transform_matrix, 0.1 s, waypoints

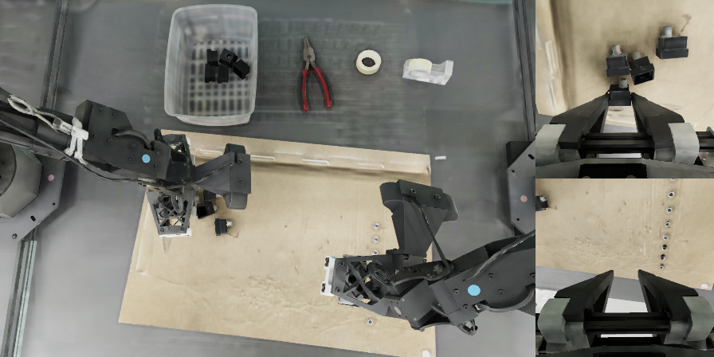R -152 -112 133, 6 29 -96, -11 -95 -29, 27. L -17 162 28, 1 3 -100, -100 -9 -1, 25. Camera -168 -18 788, 24 5 -97, 4 -100 -4
right matrix: 0.992 -0.112 0.057 -0.152 -0.123 -0.949 0.289 -0.112 0.021 -0.293 -0.956 0.133; gripper: 0.027
left matrix: 0.089 -0.996 0.009 -0.017 -0.996 -0.089 0.032 0.162 -0.031 -0.011 -0.999 0.028; gripper: 0.025

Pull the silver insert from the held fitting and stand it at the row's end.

right matrix: 0.976 -0.149 0.158 -0.063 -0.215 -0.778 0.590 -0.066 0.035 -0.610 -0.792 0.198; gripper: 0.028
left matrix: 0.003 -0.999 -0.047 -0.012 -0.976 0.007 -0.217 0.119 0.217 0.046 -0.975 0.113; gripper: 0.000
